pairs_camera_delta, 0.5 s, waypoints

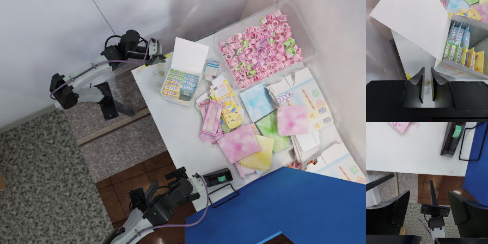R -3 264 996, 44 -18 88, 49 87 -6, 86. L -91 -297 1082, 92 2 40, 2 100 -8, 13. Camera 1284, 0 -7 -100

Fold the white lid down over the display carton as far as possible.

R: position x=+0 y=+0 z=+0 grip=+1 | L: position x=+7 y=-41 z=-11 rotation rx=+0.5 ry=+9.7 rz=-3.8 grip=+1
